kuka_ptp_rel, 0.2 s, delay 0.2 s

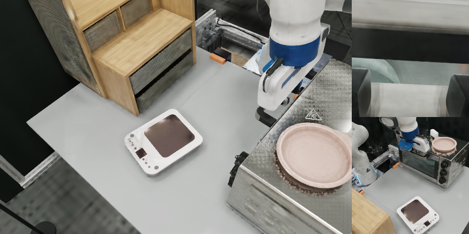R joints 13 -27 8 -152 16 128 148, 357 162 210, -1 17 -98, -100 4 1, 32. Camera 828 285 715, -42 -44 -79, -64 76 -8

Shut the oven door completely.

PTP_REL {A1 -0.34, A2 -1.72, A3 -0.37, A4 0.96, A5 -0.48, A6 -2.65, A7 0.05}
GRIP(32.1)
